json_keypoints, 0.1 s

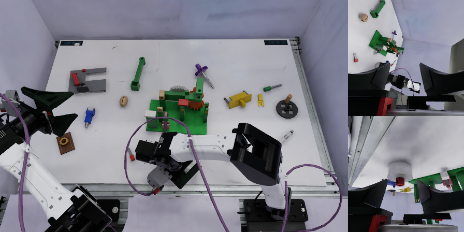R 169 -19 49, 18 -16 -97, 71 70 2, 83. L 229 310 326, 84 -45 -28, 24 -15 96, 83. Camera -155 3 955, 48 2 -88, 0 -100 -2
{"right": {"points": [146.6, -0.6, 165.7, 131.9, -55.8, 48.1, 205.4, 16.9, 50.3]}, "left": {"points": [127.5, 364.1, 360.6, 241.2, 301.8, 375.7, 216.3, 317.3, 277.1]}}

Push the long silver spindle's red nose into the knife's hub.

{"right": {"points": [141.1, 1.1, 189.5, 124.1, -57.0, 73.6, 199.0, 14.5, 73.0]}, "left": {"points": [127.5, 364.2, 360.7, 241.3, 301.8, 376.3, 216.2, 317.3, 277.0]}}
